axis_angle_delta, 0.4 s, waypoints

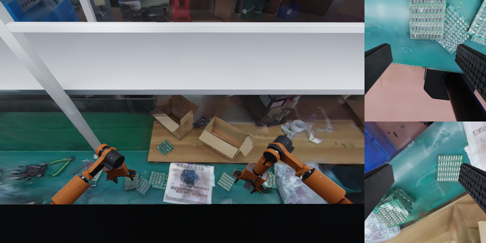R 321 -302 194, -1 1 -100, 60 80 0, 73. L 371 300 141, -1 0 -100, 15 -99 0, 72. Base. Camera 57 1 1055, 61 0 -79, 0 -100 0

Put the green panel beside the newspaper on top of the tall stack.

right position: 0.0 0.0 0.0; rotation: 0.96 -0.13 -0.25 0.4
left position: 0.0 0.0 0.0; rotation: -0.80 -0.29 0.53 0.2
base: 2.0 -0.1 0.0
